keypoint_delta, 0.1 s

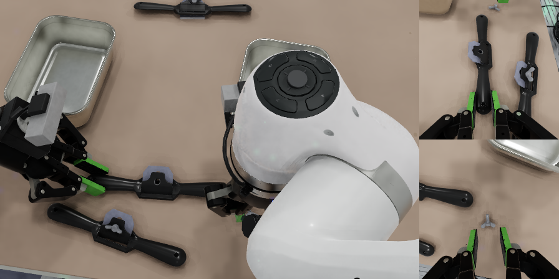R 59 710 346, -3 99 14, 98 1 19, 36. L -165 735 406, 70 71 -5, -7 0 -100, 26. Camera 752, 0 84 54, 100 0 0

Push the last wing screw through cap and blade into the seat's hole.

R500504499496501499505501501 L500500500501500518499500482
